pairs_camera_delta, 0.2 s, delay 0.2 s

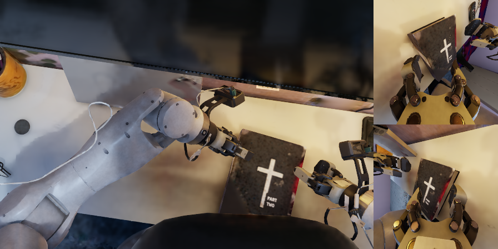R 284 106 921, -55 -41 73, 80 0 60, 71. L 120 59 930, 66 33 67, 60 30 -74, 71. Camera 1031, 0 -21 -98

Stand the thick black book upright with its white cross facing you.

R: position x=+1 y=+4 z=+2 rotation rx=-0.4 ry=+0.2 rz=+0.2 grip=-1 | L: position x=+3 y=-3 z=+2 rotation rx=-0.2 ry=-0.1 rz=+0.3 grip=-1
